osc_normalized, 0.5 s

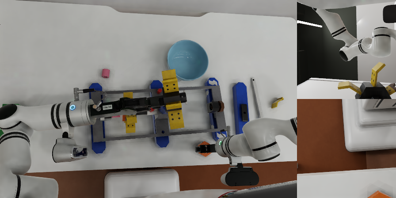R 178 -154 26, 1 0 -100, 1 100 0, 47. L 270 89 349, 7 -95 29, 3 -29 -96, 22. Camera 153 197 892, 23 -17 -96, -5 -98 17

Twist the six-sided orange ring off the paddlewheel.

[0.000, 0.000, -0.039, 0.000, 0.000, 0.000, 0.94, 0.000, 0.000, 0.000, 0.000, 0.000, 0.000, 1.00]
